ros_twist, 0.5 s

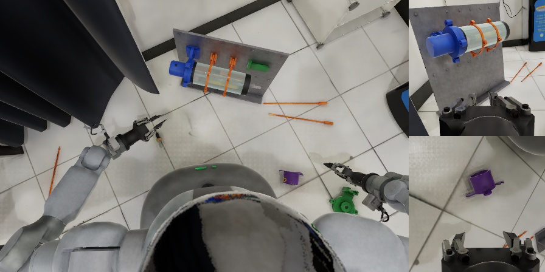R 161 -492 199, 34 26 -90, 51 76 41, 69. L 396 168 243, 55 -79 -28, -84 -54 -11, 23. Camera 123 19 1268, 18 -1 -98, -6 -100 0

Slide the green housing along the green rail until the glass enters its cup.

right_twist: {linear: {x: -0.147, y: -0.188, z: -0.123}, angular: {x: -0.51, y: 0.09, z: 0.02}}
right_gripper: {position: 0.071}
left_twist: {linear: {x: 0.000, y: 0.000, z: 0.000}, angular: {x: 0.00, y: 0.00, z: 0.00}}
left_gripper: {position: 0.023}
